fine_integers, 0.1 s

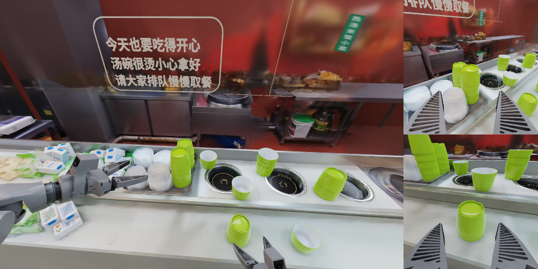R 371 -173 19, 85 15 -50, 17 -99 0, 118. L 528 279 266, 71 -59 -38, -64 -77 0, 119. Base. Camera 59 23 734, 84 -1 -54, -1 -100 0
37133,-17306,1912,-26422,-2283,-15234,11750,52760,27882,26631,21963,-7951,14701,11881,0,0,0

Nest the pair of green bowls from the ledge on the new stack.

37873,-17408,1751,-26398,-2227,-15303,12000,52756,27897,26623,21964,-7950,14702,11954,-23,-24,-2
